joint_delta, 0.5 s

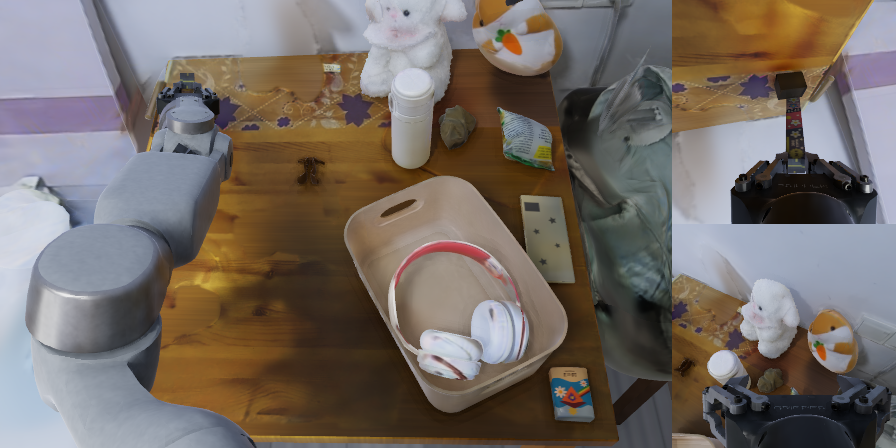R joints -117 -57 66 89 146 -28 22, 665 -216 333, 56 9 -83, 16 -99 -1, 102. L joints -6 -65 84 -39 85 2 14, 879 268 137, 90 -1 -44, 14 96 25, 20. Camera 65 199 878, 53 -10 -84, -29 -95 -8

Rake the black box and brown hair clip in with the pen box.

L497559424379427473605493
